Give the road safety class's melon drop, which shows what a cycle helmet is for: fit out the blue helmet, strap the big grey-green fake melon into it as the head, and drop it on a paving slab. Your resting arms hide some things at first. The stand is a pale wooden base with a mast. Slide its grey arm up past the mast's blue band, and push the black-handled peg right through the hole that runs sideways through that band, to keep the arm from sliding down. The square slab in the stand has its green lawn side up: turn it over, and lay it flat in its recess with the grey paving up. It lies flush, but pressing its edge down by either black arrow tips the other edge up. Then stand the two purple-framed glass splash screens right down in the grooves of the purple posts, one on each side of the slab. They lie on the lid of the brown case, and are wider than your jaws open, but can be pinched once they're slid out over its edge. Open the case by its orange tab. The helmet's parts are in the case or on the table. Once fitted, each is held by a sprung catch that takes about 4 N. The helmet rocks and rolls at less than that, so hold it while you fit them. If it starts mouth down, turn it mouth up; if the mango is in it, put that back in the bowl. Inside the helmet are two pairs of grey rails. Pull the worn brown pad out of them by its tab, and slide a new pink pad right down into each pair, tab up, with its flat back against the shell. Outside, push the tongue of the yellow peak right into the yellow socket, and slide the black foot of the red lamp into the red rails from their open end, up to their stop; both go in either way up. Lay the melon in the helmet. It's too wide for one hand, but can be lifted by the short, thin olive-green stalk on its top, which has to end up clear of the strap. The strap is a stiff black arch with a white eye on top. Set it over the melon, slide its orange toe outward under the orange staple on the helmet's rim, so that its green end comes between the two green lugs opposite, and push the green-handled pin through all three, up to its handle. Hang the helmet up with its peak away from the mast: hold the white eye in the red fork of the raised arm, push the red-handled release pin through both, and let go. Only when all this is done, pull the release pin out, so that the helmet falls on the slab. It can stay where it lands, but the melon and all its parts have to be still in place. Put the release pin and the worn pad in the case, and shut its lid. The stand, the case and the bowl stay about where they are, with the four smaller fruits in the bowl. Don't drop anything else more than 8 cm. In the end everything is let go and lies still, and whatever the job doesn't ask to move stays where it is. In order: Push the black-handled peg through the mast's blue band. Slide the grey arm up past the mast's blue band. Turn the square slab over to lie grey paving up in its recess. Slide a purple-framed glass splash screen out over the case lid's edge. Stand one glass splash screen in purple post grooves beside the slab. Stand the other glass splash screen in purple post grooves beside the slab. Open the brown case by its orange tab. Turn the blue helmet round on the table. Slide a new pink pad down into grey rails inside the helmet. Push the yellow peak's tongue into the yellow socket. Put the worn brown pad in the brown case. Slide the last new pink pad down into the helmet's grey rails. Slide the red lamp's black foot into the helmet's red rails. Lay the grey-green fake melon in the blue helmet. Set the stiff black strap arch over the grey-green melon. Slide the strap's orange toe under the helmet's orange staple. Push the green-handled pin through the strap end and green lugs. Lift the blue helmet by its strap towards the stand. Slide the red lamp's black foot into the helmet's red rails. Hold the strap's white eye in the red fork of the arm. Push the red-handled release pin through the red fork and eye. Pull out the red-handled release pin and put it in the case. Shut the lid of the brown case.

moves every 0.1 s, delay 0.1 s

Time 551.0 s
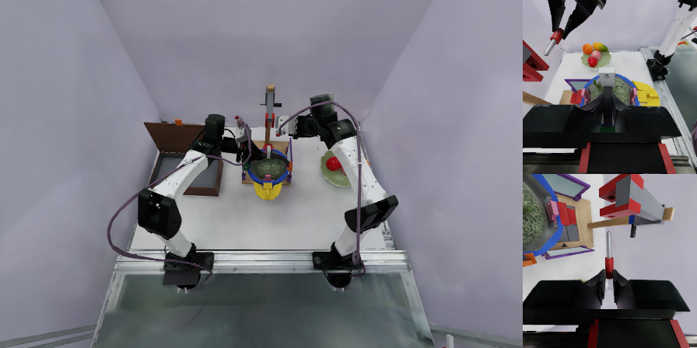C560 R536662400456562565504429570015 L502674373599516496496502400018

hold
L499502499
hold
L499502499
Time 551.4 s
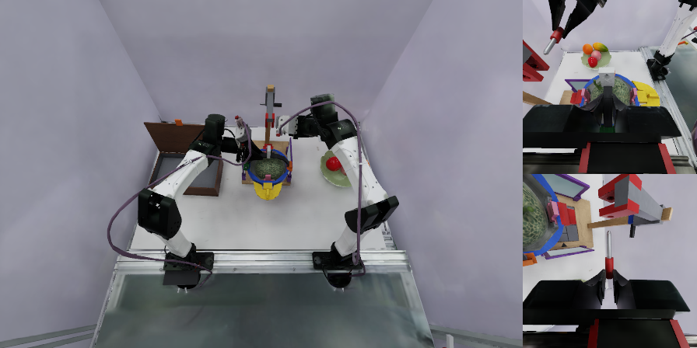C560 R536661400456561565504429570015 L502674373599516496496502400018

L499502499
hold
hold
hold
hold
